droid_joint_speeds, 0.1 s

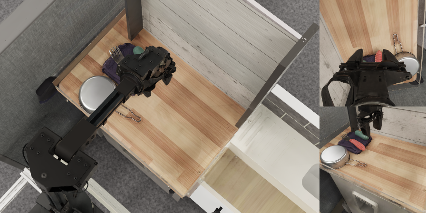R joints 8 10 14 2 67 -72, 318 41 94, -1 0 -100, -98 21 1, 37. Camera 100 -168 1037, 19 17 -97, 66 -75 0

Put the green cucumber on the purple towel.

[-0.19, -0.15, 0.13, -0.01, 0.03, -0.24, 0.26]
